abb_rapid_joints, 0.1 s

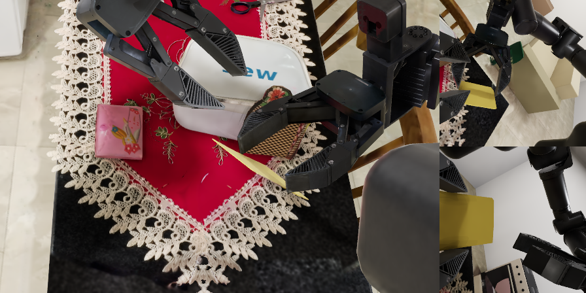R joints -52 -48 61 -101 -63 23 73, 311 6 143, -50 86 -11, 81 43 -40, 77. L joints -89 59 -87 -103 49 -12 -73, 366 58 212, -34 -76 -55, -76 57 -32, 40. Camera 1 196 697, 50 -22 -84, -12 -98 18
T_ROB_R: MoveAbsJ [-52.4,-47.8,61.3,-101.3,-63.1,23.2,73.4], vmax, fine, tool0;
T_ROB_R: g_MoveTo 77.5;
T_ROB_L: MoveAbsJ [-89.5,59.2,-87.0,-102.9,48.6,-11.9,-72.8], vmax, fine, tool0;
T_ROB_L: g_MoveTo 39.8;

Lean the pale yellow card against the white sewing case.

T_ROB_R: MoveAbsJ [-49.7,-48.2,60.3,-96.7,-66.3,20.2,80.1], vmax, fine, tool0;
T_ROB_R: g_MoveTo 66.0;
T_ROB_L: MoveAbsJ [-82.9,61.3,-85.1,-103.6,46.8,-23.4,-71.2], vmax, fine, tool0;
T_ROB_L: g_MoveTo 40.0;
